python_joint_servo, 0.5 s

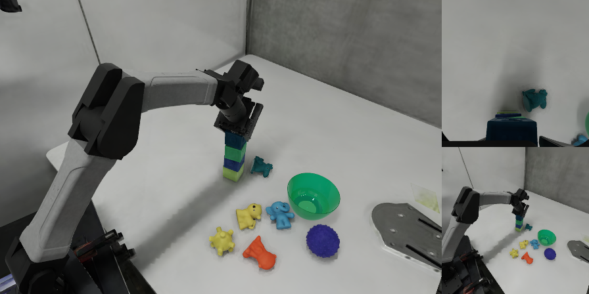R joints 0 136 115 -32 -9 -12, 570 16 194, 59 15 -79, 26 -97 1, 62. Camera 93 -361 718, 53 50 -69, 68 -73 0
arm.servo_j([-0.002, 2.369, 2.003, -0.561, -0.153, -0.213])
arm.gripper.move(0.062)

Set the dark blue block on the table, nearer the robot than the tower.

arm.servo_j([0.002, 2.369, 1.994, -0.550, -0.153, -0.198])
arm.gripper.move(0.058)
